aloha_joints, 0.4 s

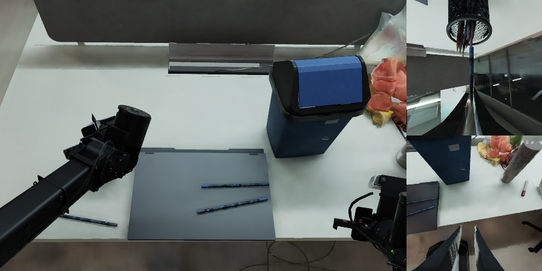R joints -9 54 51 -43 0 0, 280 -338 199, 66 -10 -74, -14 -99 1, 24. L joints -27 100 81 -28 -52 144, 453 241 217, 71 52 -47, -56 82 5, 7. Camera -4 -2 856, 57 0 -82, 5 -100 3
[-0.479, 1.737, 1.413, -0.496, -0.906, 2.513, 0.08, -0.163, 0.946, 0.894, -0.755, 0.004, 0.002, 0.27]

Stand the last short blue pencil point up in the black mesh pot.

[-0.475, 1.826, 1.183, -0.180, -0.901, 2.518, 0.00, -0.163, 0.946, 0.894, -0.755, 0.004, 0.002, 0.28]
